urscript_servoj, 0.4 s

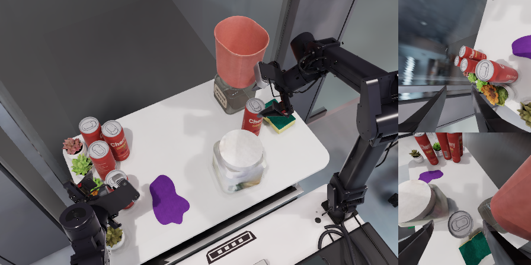R joints -13 93 67 -52 -45 -75, 337 -258 168, 27 65 -71, 92 -40 -2, 87. L joints -10 39 20 1 5 70, 295 229 209, 88 -28 -37, -45 -28 -85, 49. Camera -153 191 1035, 47 -25 -85, -47 -88 0
servoj([-0.2214, 1.6161, 1.1632, -0.9086, -0.7859, -1.3101]) # right
rq_move(2) # right
servoj([-0.1728, 0.6754, 0.3543, 0.0146, 0.0792, 1.2222]) # left
rq_move(114) # left

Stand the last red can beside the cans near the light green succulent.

servoj([-0.2051, 1.6531, 1.0819, -0.7699, -0.7862, -1.2851]) # right
servoj([-0.1728, 0.6751, 0.3541, 0.0139, 0.0785, 1.2203]) # left
rq_move(116) # left
